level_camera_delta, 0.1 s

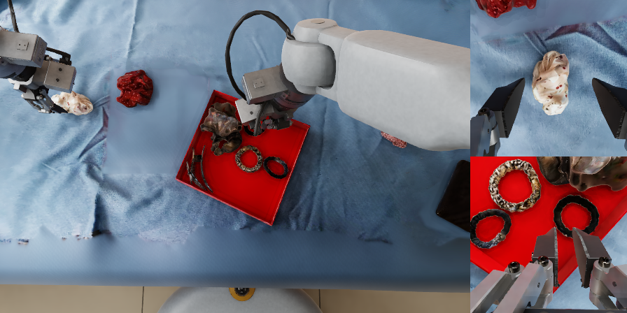R 42 780 223, -20 98 -5, -28 -1 96, 16. L -376 752 277, 10 100 -1, -15 1 -99, 66. Camera 856, -2 98 19, 100 2 0

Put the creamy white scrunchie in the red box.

R500485497499500500501 L492500504500498500501
